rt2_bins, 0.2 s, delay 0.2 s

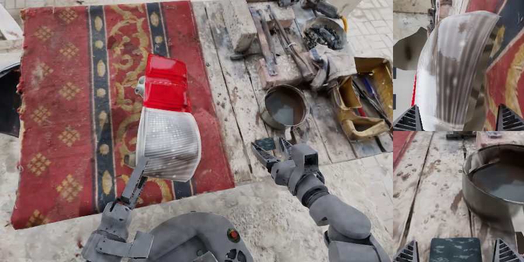R 383 -411 19, 73 -23 -65, -30 -95 0, 89. L 481 -32 69, 66 -73 -21, -14 15 -98, 93. Base. Camera 323 -41 715, 27 -25 -93, -49 -87 9

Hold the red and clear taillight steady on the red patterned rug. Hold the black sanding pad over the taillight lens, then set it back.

0 127 126 128 127 129 128 63 128 128 128 128 128 128 57 128 128 128
